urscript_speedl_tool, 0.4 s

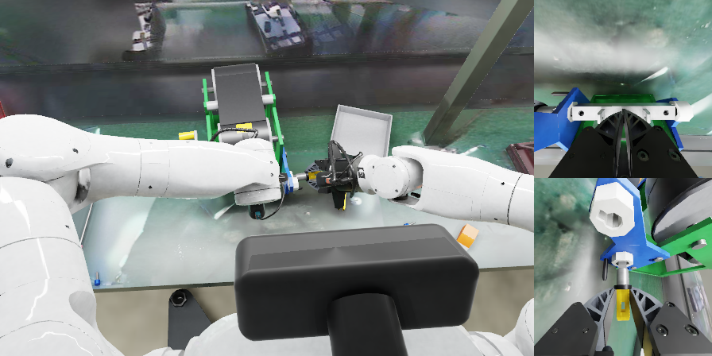R 112 788 465, -59 70 40, -13 -57 81, 16. L -39 767 428, -7 90 43, -99 0 -16, 6. Camera 872, 0 87 50, 100 0 0

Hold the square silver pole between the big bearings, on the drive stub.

speedl(in_tool([0.005, -0.002, 0.006, 0.05, -0.05, 0.04]), a=5) # right
rq_move(255) # right
speedl(in_tool([0.000, 0.000, 0.000, 0.00, 0.00, 0.00]), a=5) # left
rq_move(255) # left
